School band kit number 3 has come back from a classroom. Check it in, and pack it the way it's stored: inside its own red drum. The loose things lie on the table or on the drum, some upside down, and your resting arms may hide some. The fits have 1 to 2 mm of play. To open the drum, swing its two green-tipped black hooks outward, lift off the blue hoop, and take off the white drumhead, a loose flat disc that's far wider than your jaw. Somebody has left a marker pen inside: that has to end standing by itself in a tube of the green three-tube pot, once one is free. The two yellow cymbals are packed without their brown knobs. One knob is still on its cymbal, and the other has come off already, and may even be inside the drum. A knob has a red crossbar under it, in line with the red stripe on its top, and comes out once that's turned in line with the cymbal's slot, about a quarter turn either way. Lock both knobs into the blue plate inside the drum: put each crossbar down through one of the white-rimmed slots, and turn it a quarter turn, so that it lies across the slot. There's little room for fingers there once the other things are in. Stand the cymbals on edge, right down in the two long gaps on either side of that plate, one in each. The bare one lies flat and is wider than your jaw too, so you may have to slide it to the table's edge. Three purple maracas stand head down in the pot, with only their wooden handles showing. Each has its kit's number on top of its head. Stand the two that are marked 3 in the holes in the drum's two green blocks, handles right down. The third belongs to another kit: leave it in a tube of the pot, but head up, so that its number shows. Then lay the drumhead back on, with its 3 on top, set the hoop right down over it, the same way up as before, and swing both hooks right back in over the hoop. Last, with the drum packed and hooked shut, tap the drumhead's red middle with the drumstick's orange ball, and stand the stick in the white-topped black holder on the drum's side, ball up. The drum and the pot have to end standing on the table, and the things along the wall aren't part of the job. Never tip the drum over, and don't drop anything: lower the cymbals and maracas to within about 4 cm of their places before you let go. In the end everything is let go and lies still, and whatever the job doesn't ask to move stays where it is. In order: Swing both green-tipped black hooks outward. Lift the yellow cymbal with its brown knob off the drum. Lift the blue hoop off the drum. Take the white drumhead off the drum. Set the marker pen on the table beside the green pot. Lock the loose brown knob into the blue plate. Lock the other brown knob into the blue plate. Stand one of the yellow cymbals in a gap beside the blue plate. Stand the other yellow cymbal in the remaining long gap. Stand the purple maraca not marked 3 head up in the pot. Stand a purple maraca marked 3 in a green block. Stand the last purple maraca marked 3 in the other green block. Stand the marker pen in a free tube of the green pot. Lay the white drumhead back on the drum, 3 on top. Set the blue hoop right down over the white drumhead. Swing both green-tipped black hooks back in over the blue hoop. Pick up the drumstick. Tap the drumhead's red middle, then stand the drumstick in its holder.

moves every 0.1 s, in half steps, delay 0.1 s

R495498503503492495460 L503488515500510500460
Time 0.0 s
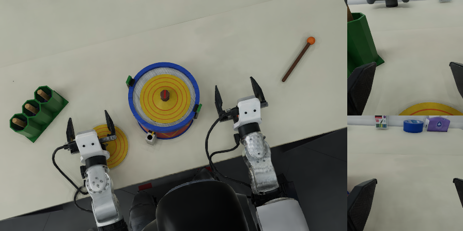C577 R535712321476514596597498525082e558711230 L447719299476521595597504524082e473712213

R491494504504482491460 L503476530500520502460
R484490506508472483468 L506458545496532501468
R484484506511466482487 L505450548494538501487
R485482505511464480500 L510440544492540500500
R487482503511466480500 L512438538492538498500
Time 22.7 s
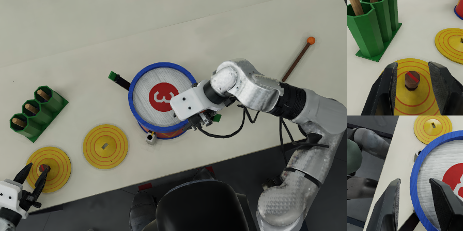C577 R502694289446576465449503586030e568663286 L420716267530538587595498468033e447694202

R500530500
R500530500
R500528500
R500518500
R500508500
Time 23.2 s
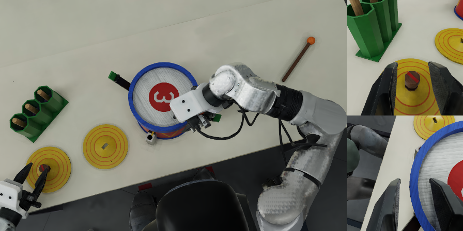C577 R502699289446576465450504586030e569665286 L420716267530538587595498468033e447694202

hold
hold
R500504498500500498469
R500504500500500498469
R500502498500500500483
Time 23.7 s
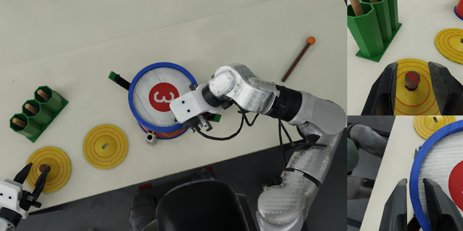C577 R502700289446576465450503586013e569665286 L420716267530538587595498468033e447694202

R500502500500500500491
R500502500500500500491
R500502500498500500491
R500494500
R500484500
R500470498
R500458500
R498454500
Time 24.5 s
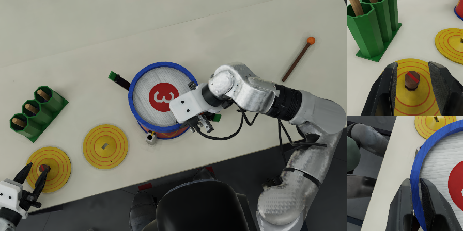C577 R502698289447577465449504586009e568664286 L420716267530538587595498468033e447694202

R498456500
R498470500
R500480502
R500490500
R500490502
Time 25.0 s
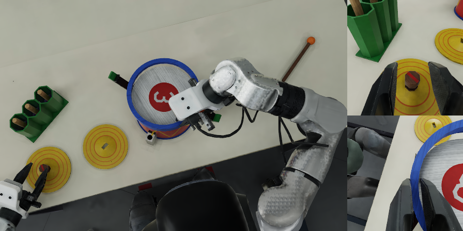C577 R502693289447577465449504586009e568662286 L420716267530538587595498468033e447694202

R498490501
R498490501
R498492501
R498496500
hold
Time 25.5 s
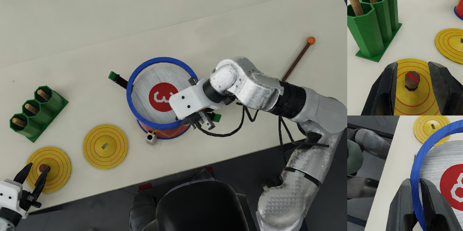C577 R502692289446577465449504586009e568661286 L420716267530538587595498468033e447694202

hold
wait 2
R524498520508504502491
R546496540514506503491
R539496534512504503491
R538500538512502503491
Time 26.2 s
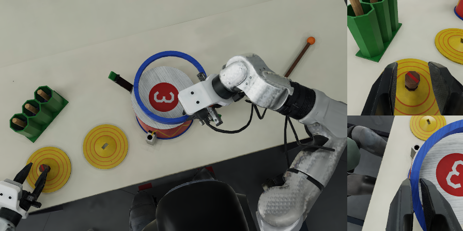C577 R506691293444577469452500588009e572660284 L420716267530538587595498468033e447694202

R547502544514504503491
R564502559518508504491
R542500539514502503491
R542502539512500503491
R549508543510502502491
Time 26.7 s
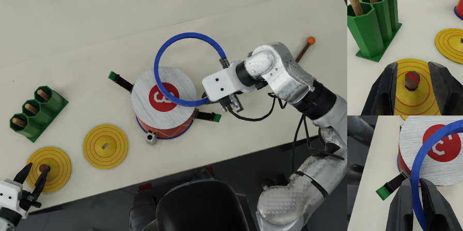C577 R516690302441578478455491589009e577660280 L420716267530538587595498468033e447694202

R567512553512506503491
R548508538510504502491
R550514531508500502491
R559524527
R575532530504502499491e511502490
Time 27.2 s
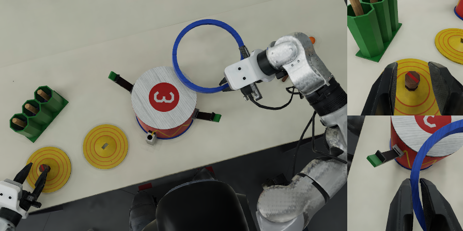C577 R527692310439577483457486589009e580662277 L420716267530538587595498468033e447694202

R575538514502500499491e514498485
R573546495497498497491
R566550481492496498491
R563552470490496498491
R559550461490496498491
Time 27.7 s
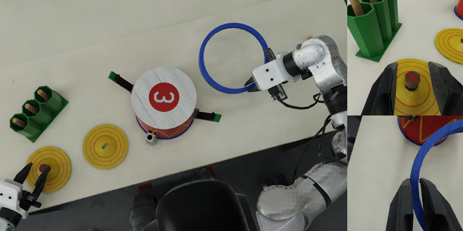C577 R542701311440578482456487589009e583663274 L420716267530538587595498468033e447694202

R554550453488494497491
R535532467492496498491
R532532462492496498491
R538538452490496498491
R546550439488496497491
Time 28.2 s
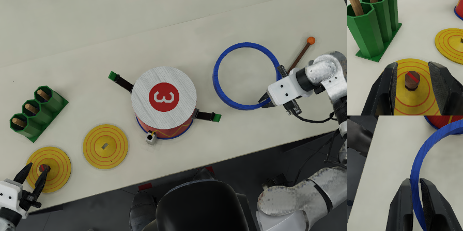C577 R551710303442578475454494588009e586665270 L420716267530538587595498468033e447694202

R529534456492496500491
R527532457492496498491
R527536455492498498491e504496491
R531540450488498497491
R527536455490498498491
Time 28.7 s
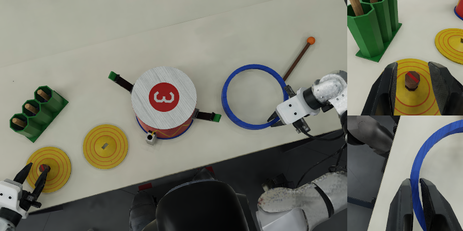C577 R558718293444577469451499587009e588665267 L420716267530538587595498468033e447694202

R520532468492500498491
R517532473492500498491
R516530477493500496491
R518528478493500496491
R517524479495500495491
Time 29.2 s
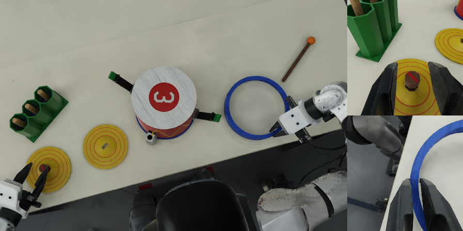C577 R560723289444576467450501586009e588667266 L420716267530538587595498468033e447694202

R515520481495500497491
R512520482495500495491
R512522486495500497491
R512524486495500497491
R512520486495500497491
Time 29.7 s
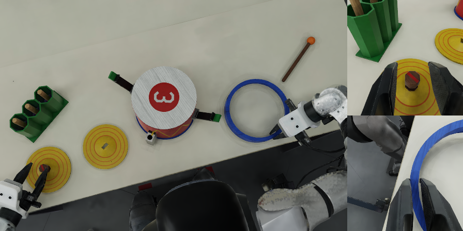C577 R560726288444575467450501586009e588669266 L420716267530538587595498468033e447694202

R514512485495500495491
R512510484495500495491
R512508486495500495491
R512508486495500497518
R512508486493500496518
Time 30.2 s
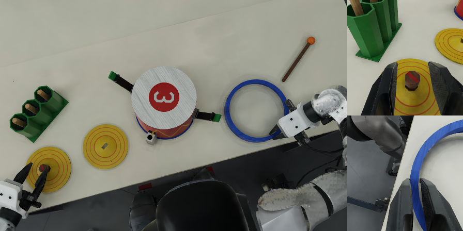C577 R561727288444576467449501586010e588670267 L420716267530538587595498468033e447694202

R507506487495500497514
R504504493e499492504
R501502496
hold
hold
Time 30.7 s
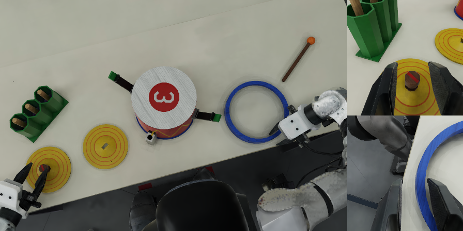C577 R562728286446576464449504586025e588669267 L420716267530538587595498468033e447694202

hold
hold
hold
hold
R500480502
R497464503504500501500
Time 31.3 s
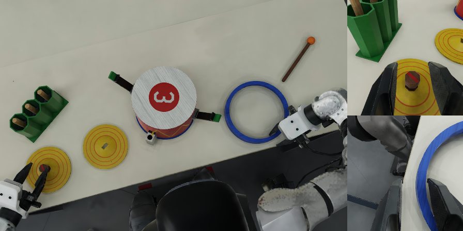C577 R562728286445576464449504586026e588668267 L420716267530538587595498468033e447694202

R488456507511500507540
R477458511516500510540
R464464522527498517530
R457472527535496519510
R452480530539494520500
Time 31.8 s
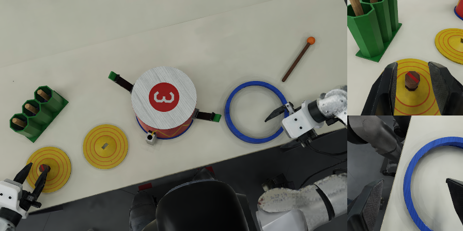C577 R559719289440576475451490587067e589662264 L420716267530538587595498468033e447694202

R452482530541492518500
R451482531541490516500
R453480532541490516500
R453478532542488514500
R451476533544486515500
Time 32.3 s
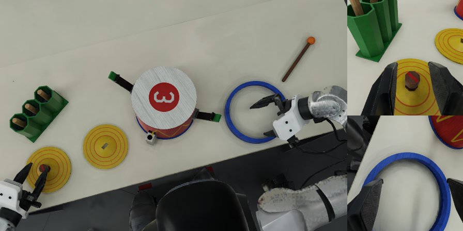C577 R548715297431572494451459577068e589661264 L420716267530538587595498468033e447694202

R448476535544482513500
R446474536542480512500
R444472536543478510500
R446472534541476510500
R445472532539474509500
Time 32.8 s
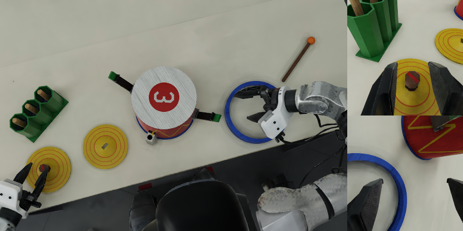C577 R537710304424564506448434554068e588663266 L420716267530538587595498468033e447694202

R441472531539472509500
R440474527537470507500
R435476521534468506500
R436480511528470505500
R442486502521474505500
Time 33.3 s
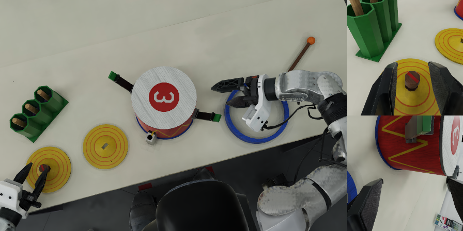C577 R524705309418557503445420523068e584668273 L420716267530538587595498468033e447694202

R451490499518478504500
R463490499514484503500
R469490501512488503500
R473492500510490502500
R472492497507490504500
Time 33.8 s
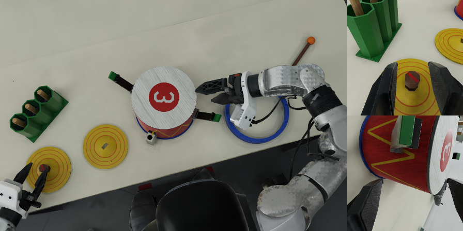C577 R515705308417556497444418508068e579671277 L420716267530538587595498468033e447694202

R476492498507492504500
R476490498507492504500
R476490498507492504500
R476488498507492504500
R480490499505494503500
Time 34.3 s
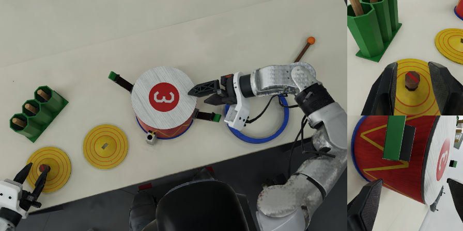C577 R512705307417555494444417503068e577672279 L420716267530538587595498468033e447694202

R485490501505496503500
R491490502
R493490502
R493490502
R493490502
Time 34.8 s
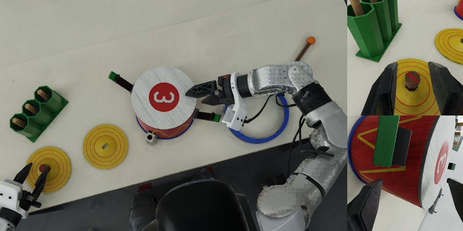C577 R510705306417555493445417502068e577672279 L420716267530538587595498468033e447694202

R493492502
R496494501
R496498499
hold
hold
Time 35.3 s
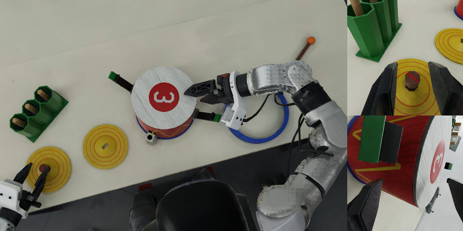C577 R510704307416554494446416500068e576673280 L420716267530538587595498468033e447694202

hold
R502508500
R502516500
R504524501
R504526501
